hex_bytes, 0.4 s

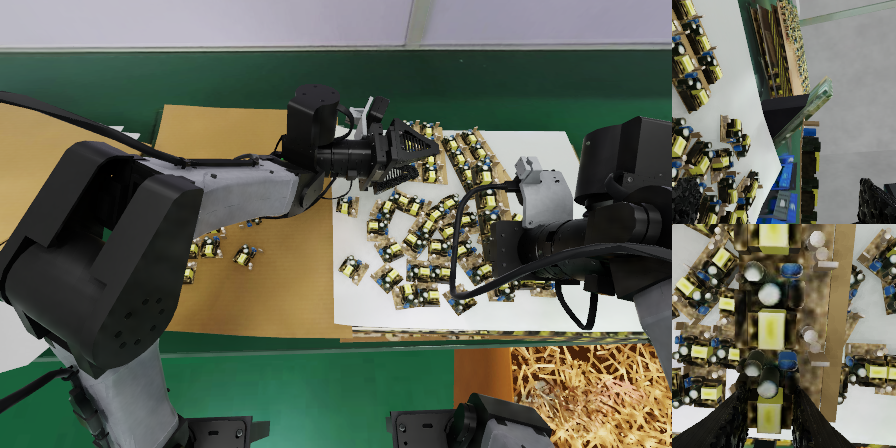R 226 404 185, -2 92 40, 100 3 0, 23. L 135 397 338, 98 15 10, 16 -97 -20, 77. Camera 523, 1 87 49, 100 -1 0

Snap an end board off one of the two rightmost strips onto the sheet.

8078058038037F6801FFF7A982F92A7597A67892C3
